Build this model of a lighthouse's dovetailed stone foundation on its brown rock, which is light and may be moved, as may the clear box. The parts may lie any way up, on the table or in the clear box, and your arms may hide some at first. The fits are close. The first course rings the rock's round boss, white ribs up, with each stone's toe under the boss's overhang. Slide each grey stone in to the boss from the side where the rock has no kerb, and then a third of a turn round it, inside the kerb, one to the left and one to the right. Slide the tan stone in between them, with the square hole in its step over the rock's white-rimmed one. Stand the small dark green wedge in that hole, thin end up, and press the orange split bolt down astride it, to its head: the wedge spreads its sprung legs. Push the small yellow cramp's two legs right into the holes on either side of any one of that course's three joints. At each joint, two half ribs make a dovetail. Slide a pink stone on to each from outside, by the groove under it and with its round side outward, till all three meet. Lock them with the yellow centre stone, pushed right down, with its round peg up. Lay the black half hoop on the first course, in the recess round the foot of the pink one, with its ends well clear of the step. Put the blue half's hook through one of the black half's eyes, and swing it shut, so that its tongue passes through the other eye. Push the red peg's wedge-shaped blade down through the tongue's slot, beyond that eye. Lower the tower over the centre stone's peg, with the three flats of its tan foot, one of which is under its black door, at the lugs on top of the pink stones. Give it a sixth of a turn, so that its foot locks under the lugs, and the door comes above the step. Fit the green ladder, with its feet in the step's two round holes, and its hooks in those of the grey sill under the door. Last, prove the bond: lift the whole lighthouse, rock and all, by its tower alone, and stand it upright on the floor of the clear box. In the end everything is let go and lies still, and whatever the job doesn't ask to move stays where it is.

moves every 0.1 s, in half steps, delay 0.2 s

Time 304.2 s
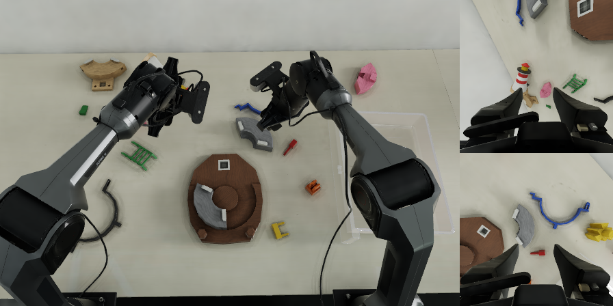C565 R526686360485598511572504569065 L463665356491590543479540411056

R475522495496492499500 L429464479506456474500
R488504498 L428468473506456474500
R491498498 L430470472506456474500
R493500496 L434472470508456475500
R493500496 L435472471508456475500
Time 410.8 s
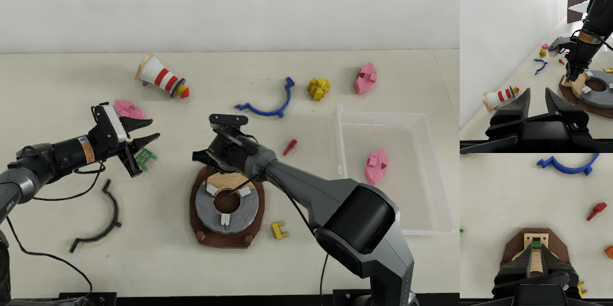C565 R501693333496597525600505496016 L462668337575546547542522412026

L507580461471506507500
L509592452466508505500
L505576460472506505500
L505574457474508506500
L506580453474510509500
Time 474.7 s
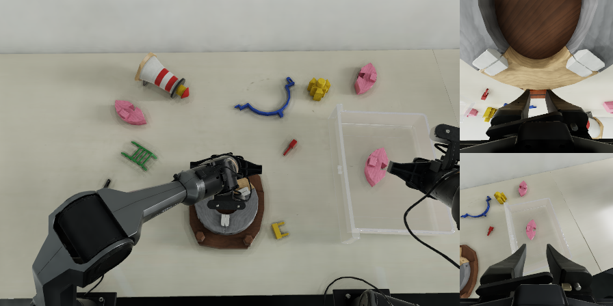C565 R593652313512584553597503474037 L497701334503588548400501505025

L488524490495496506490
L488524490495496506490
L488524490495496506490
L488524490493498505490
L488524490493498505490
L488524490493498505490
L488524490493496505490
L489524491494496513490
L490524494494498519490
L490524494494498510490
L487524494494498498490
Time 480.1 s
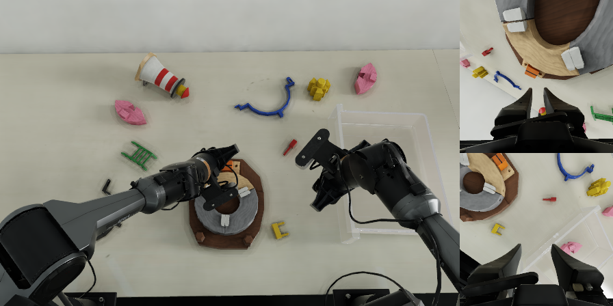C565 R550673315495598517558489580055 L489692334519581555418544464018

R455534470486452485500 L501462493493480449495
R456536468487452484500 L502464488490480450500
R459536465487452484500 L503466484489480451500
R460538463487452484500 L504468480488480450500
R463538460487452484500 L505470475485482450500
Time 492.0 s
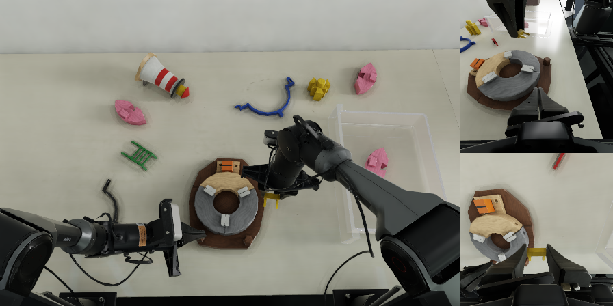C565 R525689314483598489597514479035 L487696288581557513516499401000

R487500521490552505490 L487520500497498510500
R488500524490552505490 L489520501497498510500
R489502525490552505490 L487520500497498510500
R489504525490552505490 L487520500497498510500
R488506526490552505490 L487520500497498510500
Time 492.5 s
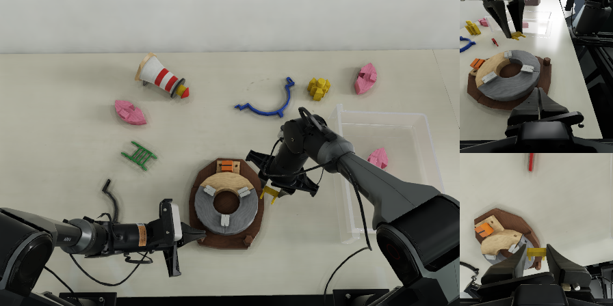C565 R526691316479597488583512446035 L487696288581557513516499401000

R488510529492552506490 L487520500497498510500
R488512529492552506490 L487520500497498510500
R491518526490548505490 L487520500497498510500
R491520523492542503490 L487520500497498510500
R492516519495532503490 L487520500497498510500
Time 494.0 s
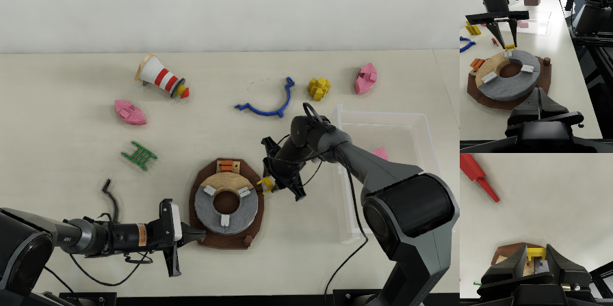C565 R526701323473596492545505411035 L487696288581557513516499401000

R492498501 L487520500497498510500
R492498501 L487520500497498510500
R493498502 L487520500497498510500
R495498503 L487520500497498510500
R496498505 L487520500497498510500
R496498505 L487520500497498510500
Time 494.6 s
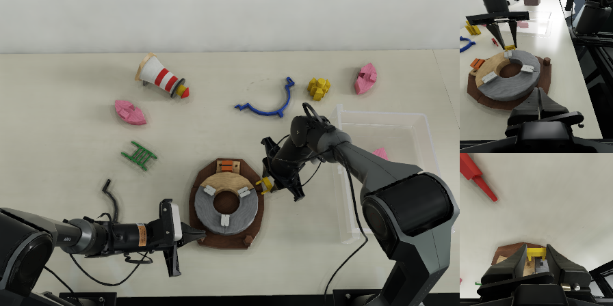C565 R526701323472596491543504410035 L487696288581557513516499401000

R497498503 L487520500497498510500
L487520500497498510500
L489520501497498510500
R494498498 L489520501497498510500
R491496495 L487520500497498510500
R488496492501500498490 L487520500497498510500
R487496494 L487520500497498510500
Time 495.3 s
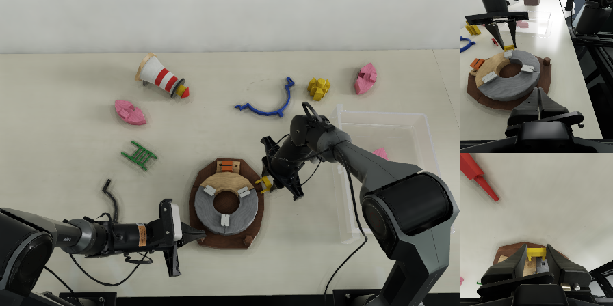C565 R525701323472596492542504409035 L487696288581557513516499401000

R490496494 L487520500497498510500
R495496496 L487520500497498510500
R493496496 L487520500497498510500
R491496495 L487520500497498510500
R484496491 L487520500497498510500
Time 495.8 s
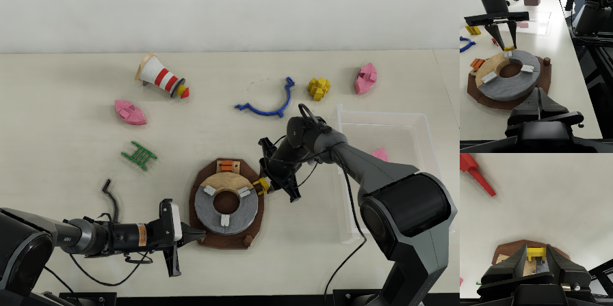C565 R524701322472596491541503409035 L487696288581557513516499401000

R482496490 L487520500497498510500
R485494493 L487520500497498510500
R485494493 L487520500497498510500
R482496490 L487520500497498510500
R485496490 L487520500497498510500
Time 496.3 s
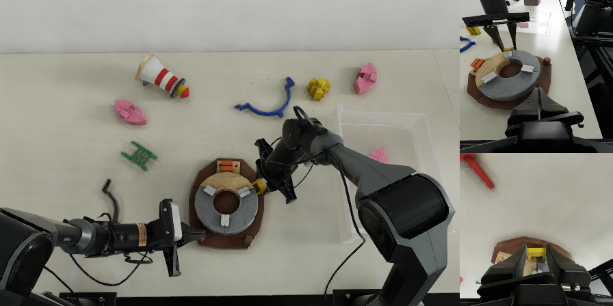C565 R521701321472596492541504409035 L487696288581557513516499401000

R483498489 L489520501497498510500
R485498490 L487520500497498510500
R489498491 L487520500497498510500
R492498494 L487520500497498510500
R497498495 L487520500497498510500
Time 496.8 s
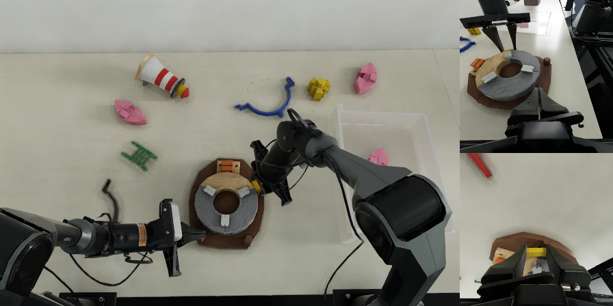C565 R519701320473596492541504409035 L487696288581557513516499401000

R497498495 L487520500497498510500
R495498493 L487520500497498510500
R495498493 L489520501497498510500
R497498495 L487520500497498510500
R497498495 L487520500497498510500
R497498495 L487520500497498510500
R497498495 L487520500497498510500
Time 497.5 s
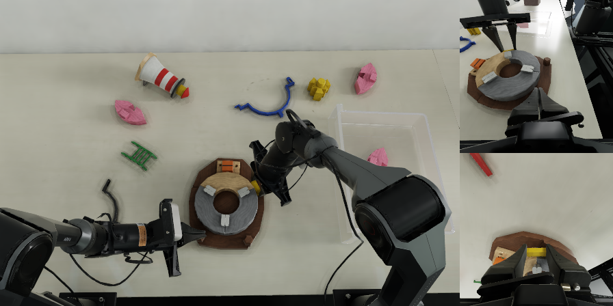C565 R519701320473596492542504409035 L487696288581557513516499401000

R495498496 L487520500497498510500
R497500497 L487520500497498510500
R497500497 L487520500497498510500
L487520500497498510500
L487520500497498510500
L487520500497498510500
L487520500497498510500
R498500499500500500514 L492512501498498506500
R497498500500500500509 L494504500
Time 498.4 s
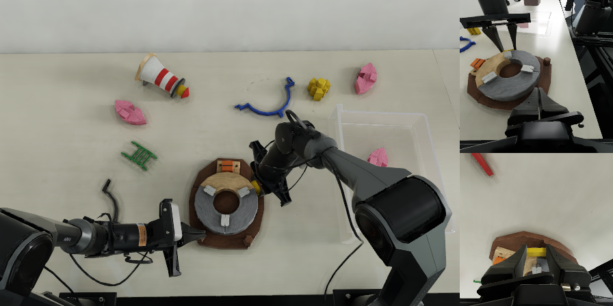C565 R519701320473596493542505409035 L487696288581557513516499401000

R500500500 L497498500499500502500
R510502506 L498492499
R518484510 L496476499
R524466512 L490462499
R526446522504500498500 L490446502
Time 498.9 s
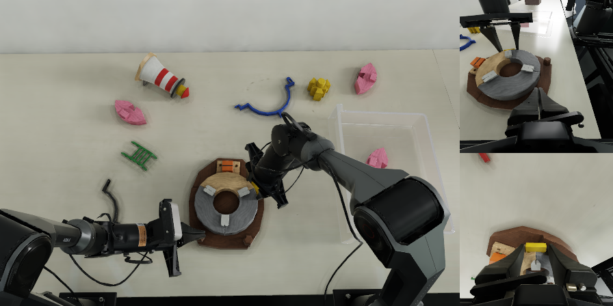C565 R516700319472596492543505410044 L486696288580559512517498401000

R525434535508498499500 L493434505
R533442554515492497500 L490440533510492498500
R541452569520490496500 L485448558516482500500
R547462577522486493500 L480456575520476501500
R537476555516488493500 L486464559516482500500
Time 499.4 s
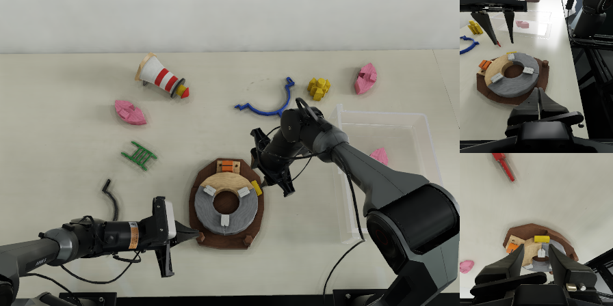C565 R520689326471596498543512411044 L483689290578561515520500402000

R540482558515488492509 L485462561516480500500
R546488563516486490509 L478458568517478499500
R553486577519484487505 L472456579521474500500
R546492560515486489500 L480460564517478499500
R550496558515486489506 L478458563518478500500
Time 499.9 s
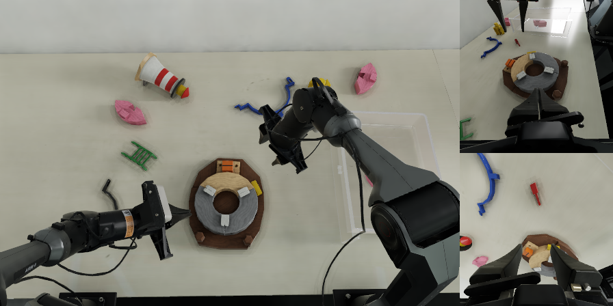C565 R526683339473596509551522417052 L478686301571563531533509406000

R556496564515486486506 L473454566518476500500
R564496576519486484500 L465450572520474501500
R553496561515488486500 L473454559518480500500
R557498559515488486506 L470452556518478500500
R563500562514486483506 L465450560518476500500
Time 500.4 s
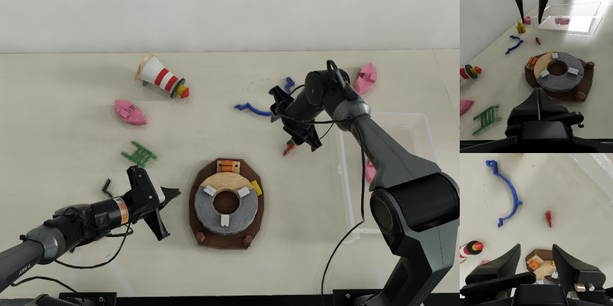C565 R534681351477596518559528424058 L472683312562563546547517413000

R571498571516484482500 L456444567520472501500
R560500556513488485500 L467450554517478501500
R563500556513488485506 L463450550516478500500
R567500560514488483506 L457446550516476500500
R577500571517486480500 L449442557517472501500
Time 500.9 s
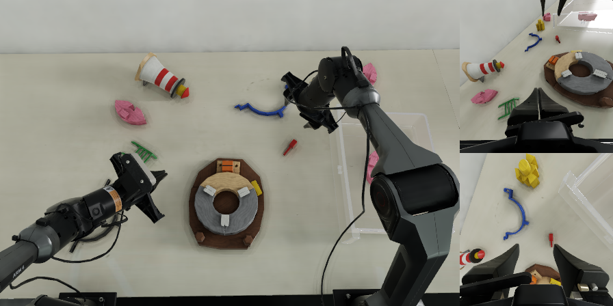C565 R544681363483595524567529432067 L463679322550562560560525424000

R564500557514490483500 L461448546516478500500
R567500554514488480500 L459448542516478500500
R571502558514488480500 L452444541516476500500
R583502566517486477500 L444438544516472500500
R571502553513490482500 L456444536514478499500
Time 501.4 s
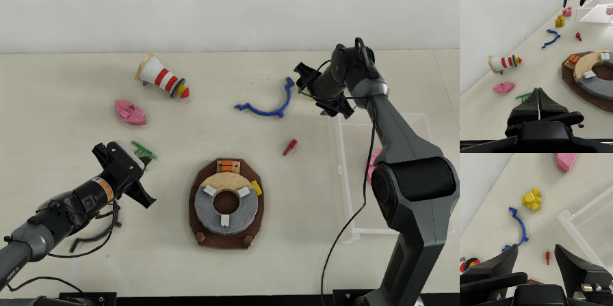C565 R554681372489595530574528439068 L455675328538561569570530435000

R572502551511490481500 L454446532514476499500
R576504552513488479500 L450444531513474498500
R587504558514486475500 L440440533513470500500
R573504547513490479500 L453444528514476499500
R576506544510490479500 L452446522513476498500
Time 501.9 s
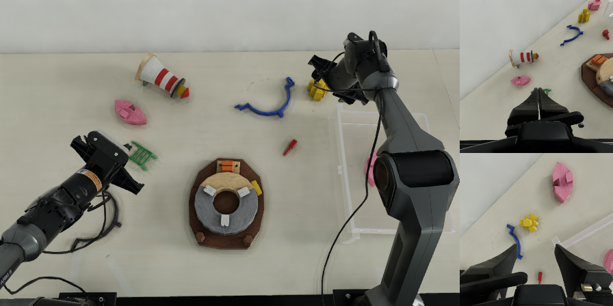C565 R567682382496593536581524447068 L444671334523560577579534449000

R582508546511490478500 L446444520511476499500
R591510551511488475500 L438440521511470499500
R576508541508490478500 L453444518510478498500
R577514537508490478500 L451446511511476496500
R581520538508490478500 L444444507510472495500
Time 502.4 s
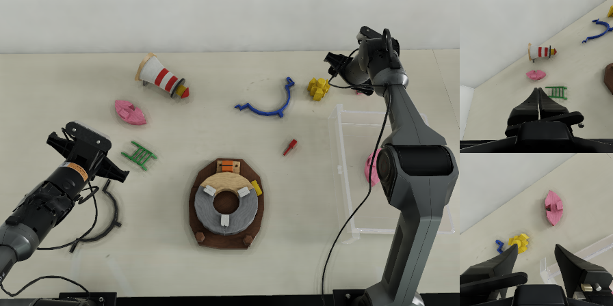C565 R581685390505591541587516454068 L432666337507560580586537465000

R590524543508488475500 L435442505510468495500
R583536539507490477500 L428440499506462492500
R571544534507492480500 L421438491505458491500
R550536524505494485500 L440446491506468492500
R533518517503494490500 L442448482502468491500
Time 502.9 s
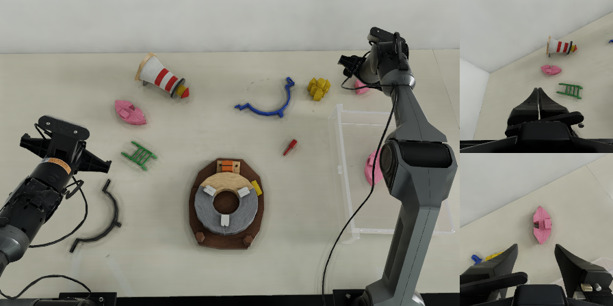C565 R592692395512589544591508459068 L420661336490561579593535484000

R524500512504496493500 L437448472500464487500
R519492511505498494500 L453452481502474491500
R519490511505498494500 L458454472500472487500
R521492510505498494500 L456454462499468483500
R519492508505498494500 L459454447495466478500
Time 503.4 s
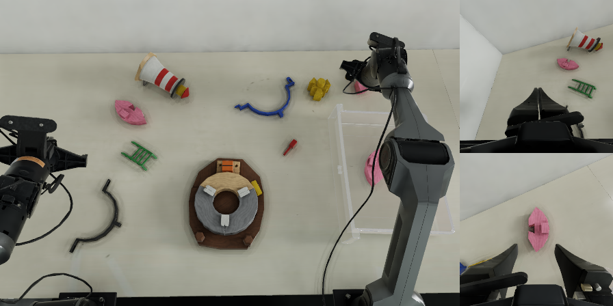C565 R594695396512589544592507461068 L407658330477568569596527506000

R516494506504500495500 L471458441494468474500
R510498503 L485462459498480480500
R504498501 L499464465500486482500
L505466470500488482500
L508466472501490483500
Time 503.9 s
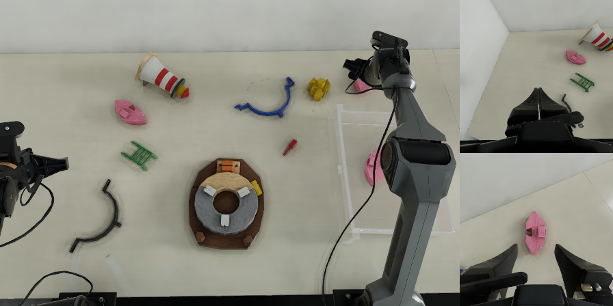C565 R596694397514588546592505461068 L403656320476578558597515521000

L507466477503492484500
L507468482505494488500
L508470488508496491500
L508472491508498494500
L506474492508498494500
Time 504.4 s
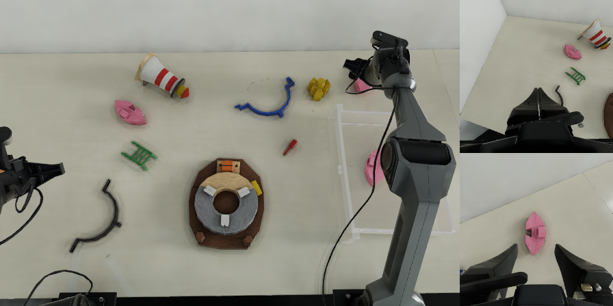C565 R596694397514588546592505461068 L405655314482584552596504526000

L506474492508498494500
L504474495510498495500
L502472501510498498500
L499472504510500501500
L498472506512500502500
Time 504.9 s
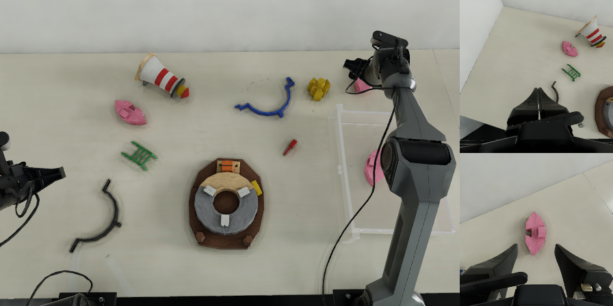C565 R596694397514588546592505461068 L407655311487585550596499527000

L496470507512500502500
L496470507510498503500
L496476507510498503500
L496486505506500502500
L497492503
